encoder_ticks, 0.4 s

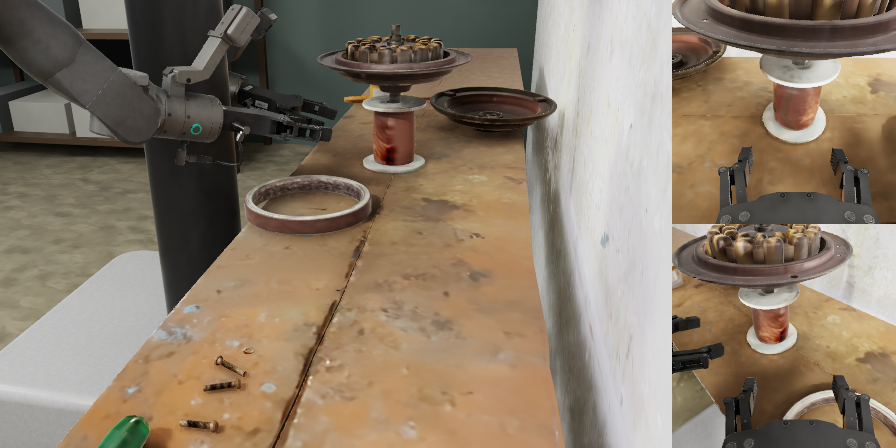R joints -22 35 -52 -80 4 -34 -9, 180 -31 93, 65 71 -27, 74 -67 1, 71. L joints 40 7 29 -65 10 -50 35, 161 132 64, 96 -2 -27, -2 -100 0, 72. Camera 429 -897 330, -22 90 -39, 97 23 -3
1793,2444,1460,1134,2097,1656,1950,71,2505,2128,2378,1307,2161,1482,2448,72

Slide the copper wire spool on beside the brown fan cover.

1788,2459,1464,1129,2104,1647,1953,72,2489,2136,2416,1315,2159,1486,2491,72
